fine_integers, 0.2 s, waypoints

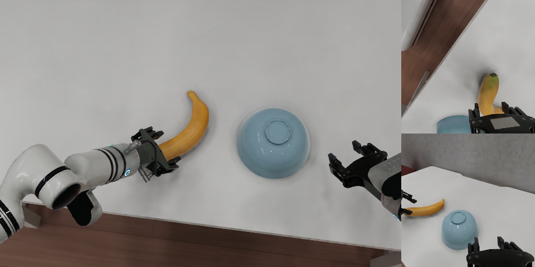R 402 -224 121, 61 43 -67, 58 -82 1, 44. L 387 107 64, 44 -37 -82, 74 66 9, 53. Camera 95 0 1091, 31 4 -95, 13 -99 0
40211,-22393,12084,-25414,-8152,-11325,4430,38744,10697,6414,10750,23063,-2175,5295

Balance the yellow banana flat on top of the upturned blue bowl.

40210,-22420,12080,-25414,-8154,-11327,4518,40245,9200,3870,10604,23081,-2218,5360
